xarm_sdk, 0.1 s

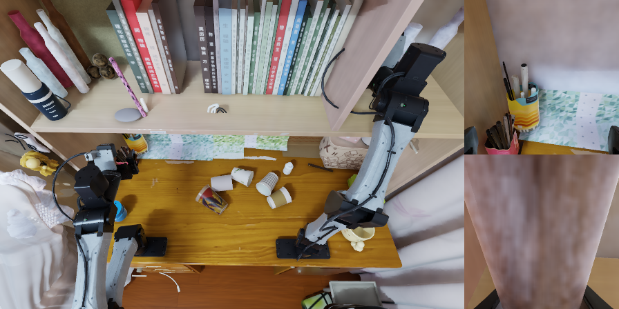R 405 -393 542, 97 8 -21, 9 -100 0, 40. L 241 344 299, 97 14 -21, 14 -99 0, 86. Camera -150 -37 911, 54 0 -84, 1 -100 1
right.set_servo_cartesian([404.6, -392.5, 542.0, 179.6, -78.0, 5.3])
right.set_gripper_position(346)
left.set_servo_cartesian([240.7, 344.3, 299.1, -179.1, -77.6, 7.1])
left.set_gripper_position(745)

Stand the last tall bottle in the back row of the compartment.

right.set_servo_cartesian([405.5, -393.3, 539.2, 179.5, -78.0, 5.4])
right.set_gripper_position(520)
left.set_servo_cartesian([240.7, 344.3, 299.0, -179.1, -77.6, 7.1])
left.set_gripper_position(753)
